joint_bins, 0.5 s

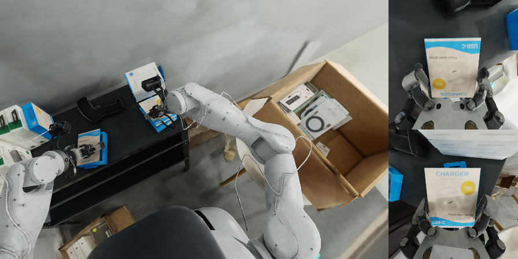R joints -18 -53 31 -82 -10 30 64, 580 -146 36, 44 35 -83, 16 -94 -31, 116. L joints 21 -52 -34 -79 7 11 -64, 568 150 38, 36 -44 -82, -36 -88 31, 115. Camera 165 -83 862, 31 -18 -94, -49 -87 0

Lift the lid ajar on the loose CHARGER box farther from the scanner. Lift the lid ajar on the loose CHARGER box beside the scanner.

128 128 128 128 128 128 128 158 128 128 128 129 128 128 128 255
